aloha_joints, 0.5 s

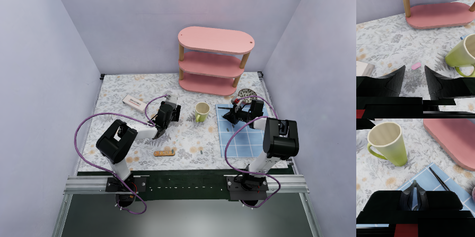R joints -9 98 42 13 -55 -33, 373 -237 52, 55 74 -40, 78 -62 -7, 7. L joints -37 100 46 31 -18 -6, 399 68 78, 89 -28 -37, -30 -95 -2, 57. Camera -177 29 949, 51 1 -86, 0 -100 -1
[-0.639, 1.748, 0.796, 0.547, -0.313, -0.113, 0.62, -0.160, 1.712, 0.726, 0.222, -0.954, -0.577, 0.07]

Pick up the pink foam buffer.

[-0.755, 1.926, 0.955, 0.455, -0.733, -0.345, 0.65, -0.160, 1.712, 0.726, 0.222, -0.954, -0.576, 0.03]
